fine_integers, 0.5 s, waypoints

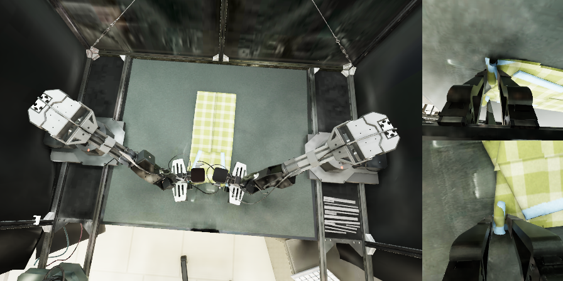R -141 -52 20, 2 48 -88, 99 -16 -6, 13. L -139 76 21, 1 -48 -88, 98 16 -8, 11. Camera -240 0 968, 28 1 -96, 7 -100 1
-14131,-5151,1957,-20937,-17555,-4728,1348,-13932,7598,2050,17685,21216,-5369,1118

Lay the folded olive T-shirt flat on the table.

-13205,-5621,4569,-21067,-17573,-4456,1060,-13089,7971,4736,17832,21353,-5386,778
